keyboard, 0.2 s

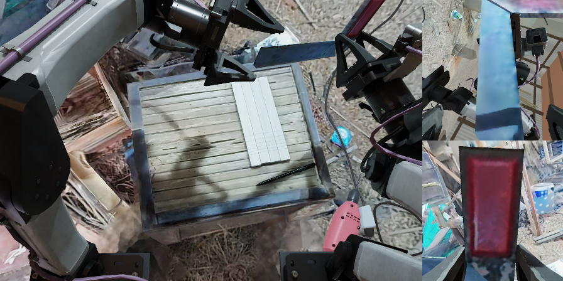R 222 461 352, -40 -7 92, 85 34 39, 41. L 68 430 307, 93 25 -27, 32 -92 24, 89. Camera 698, -1 93 36, 100 1 0

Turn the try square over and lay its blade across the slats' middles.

R> x41
